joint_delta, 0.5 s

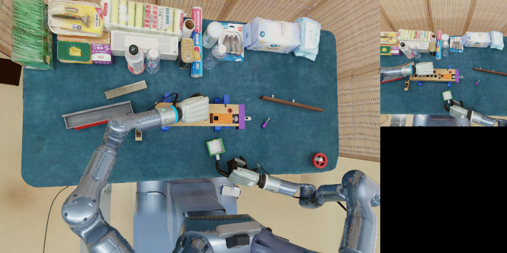R joints 48 -90 -25 -89 -107 73 -73, 247 -92 79, 42 14 -90, -15 99 8, 98, tips -26 71 139, -34 154 141, -40 78 98, -55 78 85, -68 79 71. L joints -52 -83 -40 -56 2 -49 -221, 451 79 158, 22 -9 -97, -1 -100 9, 0, tips -9 101 103, 11 107 141, 17 79 86, 33 80 75, 51 81 70. Camera 352 246 948, 4 -20 -98, -1 -98 20

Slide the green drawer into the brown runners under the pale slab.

R518431511563510448454507t500500500i500499500 L499501505496503508499500t500500500i500500500l500500500
